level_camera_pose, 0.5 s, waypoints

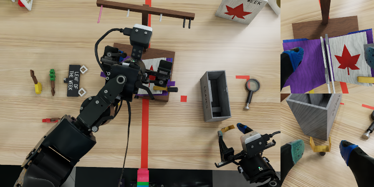R 249 772 68, -31 50 81, 93 0 36, 51. L 3 678 236, 18 84 51, 96 -4 -27, 94. Camera 822, 0 98 22, 100 0 0
R562693267469550581593500536051 L501669309518584551596496473094

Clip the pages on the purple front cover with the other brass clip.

R562693267468551580593500537010 L500669307518580557595501469053
